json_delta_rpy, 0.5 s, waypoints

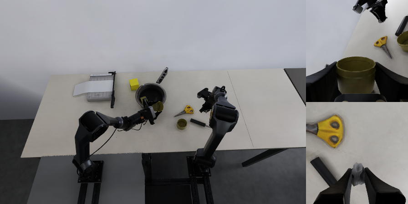R 338 -404 71, 11 8 -99, 55 -84 -1, 22. L 321 -86 152, 55 -80 -24, -67 -25 -70, 61. Camera -191 -31 1031, 53 -3 -85, -5 -100 0

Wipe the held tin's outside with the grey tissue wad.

{"right": {"position": {"x": -14.3, "y": 60.5, "z": 50.8}, "rotation": {"roll": 14.5, "pitch": 0.4, "yaw": -21.4}, "grip": 0.00}, "left": {"position": {"x": 0.0, "y": -0.1, "z": 0.0}, "grip": 0.21}}
